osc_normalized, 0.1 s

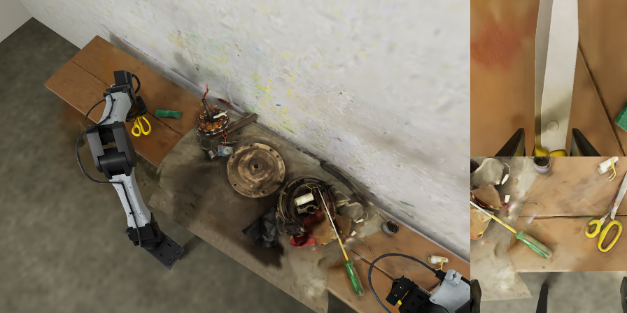R 277 -355 318, 46 1 -89, 1 -100 -1, 98. L 324 689 63, 13 32 -94, 91 -41 -1, 32. Camera 55 1 1056, 33 24 -92, 58 -81 0

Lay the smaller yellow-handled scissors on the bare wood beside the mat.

[0.000, 0.000, 0.000, 0.000, 0.000, 0.000, -1.00, 0.009, 0.091, 0.000, 0.006, -0.004, 0.000, 0.46]
